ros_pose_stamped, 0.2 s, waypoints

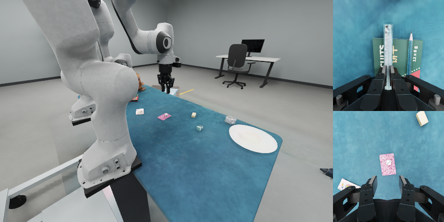R 371 -84 191, 0 0 -100, 3 -100 0, 40. L 312 358 42, 0 0 -100, 84 -54 0, 5. Camera -63 -669 450, 53 70 -49, 80 -60 0
right_pose: {position: {x: 0.3709, y: -0.0835, z: 0.1908}, orientation: {x: 1.000, y: 0.013, z: 0.002, w: 0.001}}
right_gripper: {position: 0.0399}
left_pose: {position: {x: 0.3125, y: 0.3579, z: 0.0417}, orientation: {x: -0.876, y: -0.482, z: 0.001, w: 0.000}}
left_gripper: {position: 0.0053}

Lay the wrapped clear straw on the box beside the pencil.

right_pose: {position: {x: 0.3708, y: -0.0835, z: 0.1907}, orientation: {x: 1.000, y: 0.013, z: 0.001, w: 0.001}}
right_gripper: {position: 0.0397}
left_pose: {position: {x: 0.3128, y: 0.3581, z: 0.0413}, orientation: {x: -0.876, y: -0.482, z: 0.002, w: -0.001}}
left_gripper: {position: 0.0232}
